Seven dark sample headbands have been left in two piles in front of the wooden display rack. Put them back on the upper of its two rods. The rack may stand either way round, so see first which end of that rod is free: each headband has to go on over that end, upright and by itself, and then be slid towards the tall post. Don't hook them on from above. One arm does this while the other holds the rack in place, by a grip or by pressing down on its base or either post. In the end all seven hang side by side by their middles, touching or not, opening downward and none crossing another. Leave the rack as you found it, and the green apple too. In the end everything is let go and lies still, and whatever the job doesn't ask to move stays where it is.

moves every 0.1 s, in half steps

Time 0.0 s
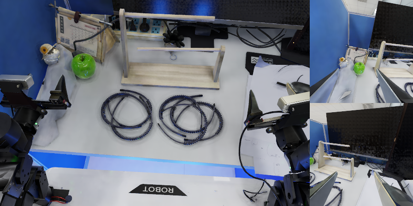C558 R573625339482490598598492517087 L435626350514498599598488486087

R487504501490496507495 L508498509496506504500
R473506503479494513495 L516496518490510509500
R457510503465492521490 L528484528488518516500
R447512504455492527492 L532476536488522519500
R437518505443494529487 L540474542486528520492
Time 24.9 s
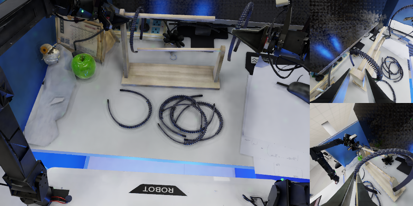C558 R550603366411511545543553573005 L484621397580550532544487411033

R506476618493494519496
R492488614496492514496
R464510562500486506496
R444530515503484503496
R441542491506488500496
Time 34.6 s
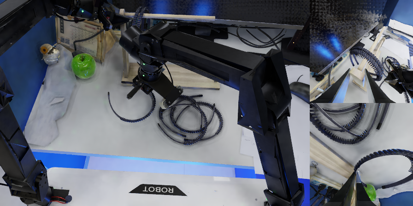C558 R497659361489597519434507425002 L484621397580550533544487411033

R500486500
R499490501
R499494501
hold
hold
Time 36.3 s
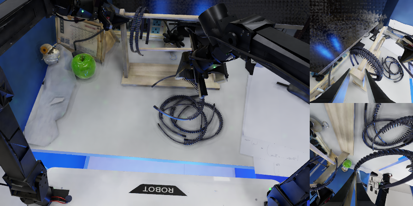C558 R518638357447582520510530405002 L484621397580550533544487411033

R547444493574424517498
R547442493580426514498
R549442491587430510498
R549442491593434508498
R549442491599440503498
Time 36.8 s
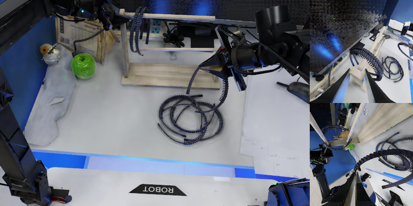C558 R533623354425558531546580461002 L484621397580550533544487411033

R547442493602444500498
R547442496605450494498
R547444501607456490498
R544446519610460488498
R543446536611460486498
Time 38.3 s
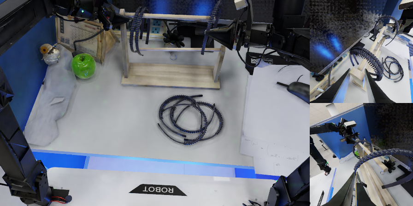C558 R536619377406520529535535587002 L484621397580550533544488411033

R449542494517492498498
R442542498523484496498
R425536506526482493498
R413532508526484493498
R400516514524490494498
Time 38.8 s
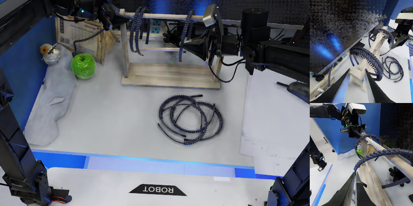C558 R519627376405521521526522594002 L484621397580550533544488411033

R396508518521494497498
R398506518517496498498
R406508517514496498498
R427510517514498498498
R444512515514500498498
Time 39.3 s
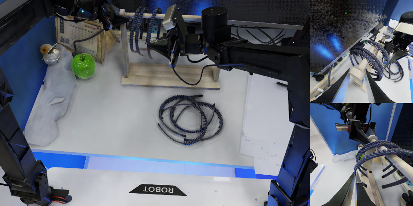C558 R498629379404522520523511597002 L484621397580550533544488411033

R464512514514502498498
R475512511516502499498
R487508509513500499498
R494504505508500500498
R498500504
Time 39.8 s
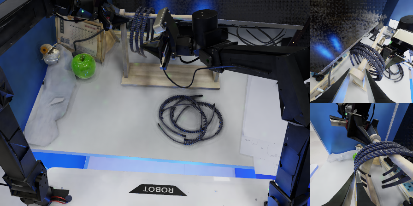C558 R493632381405522523524504597002 L484621397580550533544488411033

hold
hold
hold
hold
hold
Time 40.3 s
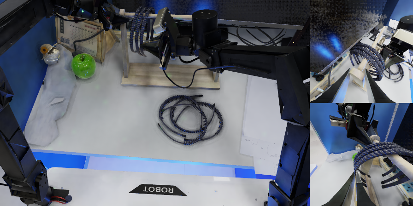C558 R493632381405522523524502597002 L484621397580550533544488411033

hold
hold
R499500499500498500514
R499502499500498500512
R520496493500500500509
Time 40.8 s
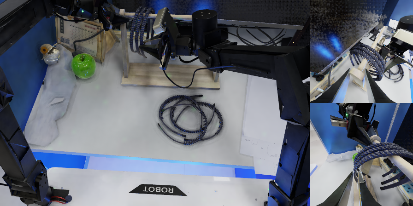C558 R493632381405521522523502597012 L484621397580550533544488411033

R540492488
R542484451
R533480420
R522484392482506500500
R522490386462516499500
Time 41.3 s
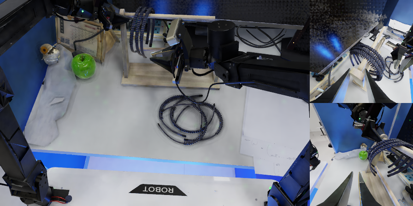C558 R501629364405523523525508596012 L484621397580550533544488411033

R524508422431532498500
R526524458407542495500
R531540483394552493500
R531542486394556493500
R530538489400562493500
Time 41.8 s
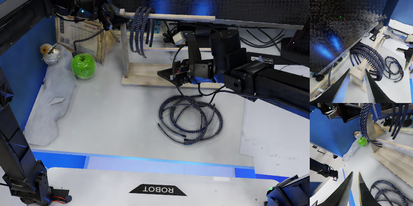C558 R506632356415543530551558564012 L484621397580550533544488411033

R532536488401566492500
R533538489407572489500
R535538488411576488500
R536540486417584486500
R539542487422588484500
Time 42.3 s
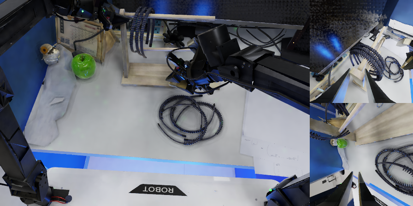C558 R513640353440573532568568473012 L484621397580550533544488411033

R542544484427594482500
R545544484433598479500
R545544484445602477500
R546542483455606473500
R546540483466606471500
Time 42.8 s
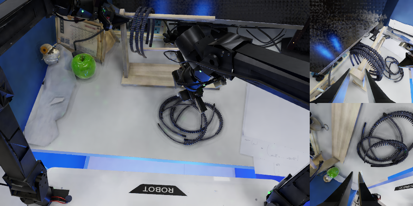C558 R520648350476593528529534411012 L484621397580550533544488411033

R549538483475606469500
R548532484487592471500
R545526487494580473500
R535516491500556479500
R529512493501538483500
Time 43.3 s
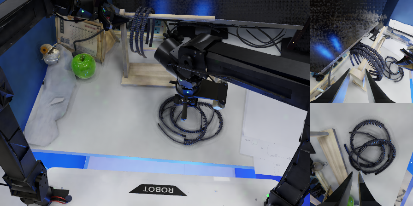C558 R526654348508597525478526406012 L484621397580550533544488411033

R522504494501520489500
R517502495500510492500
R514500495500504492500
R514500495500502492500
R513500494499502493500
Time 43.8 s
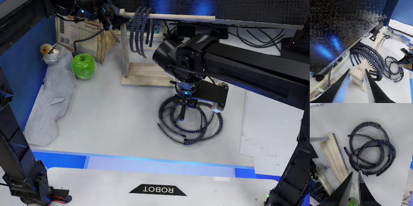C558 R527654348511596525473527407012 L484621397580550533544488411033

R513502496499502493500
R510502496499500493500
R506500497
hold
hold
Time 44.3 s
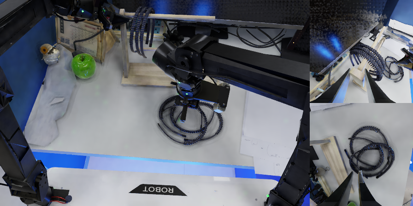C558 R529654347514596524474527407012 L484621397580550533544488411033

hold
hold
R501518504
R502534509
R505548514
R503552519503500500500
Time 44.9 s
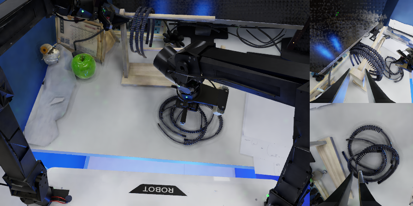C558 R529659348515596524473527407012 L484621397580550533544488411033

R502548517
R503542516
R502526511
R501516507
R500506503
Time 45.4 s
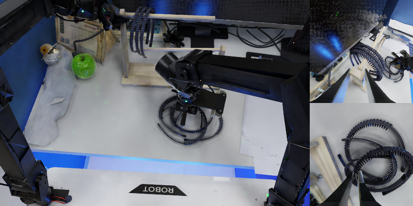C558 R530668351515596525473528408012 L484621397580550533544488411033

R500504503
R501502501500498500487
R501502501500498500487
hold
hold
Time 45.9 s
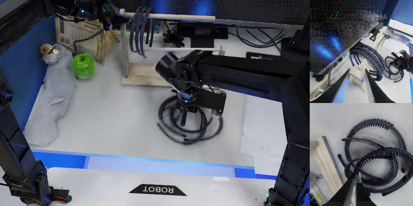C558 R530668351515596525474528408003 L484621397580550533544488411033

R501484501
R500468500
R506446495
R509432489
R512428484
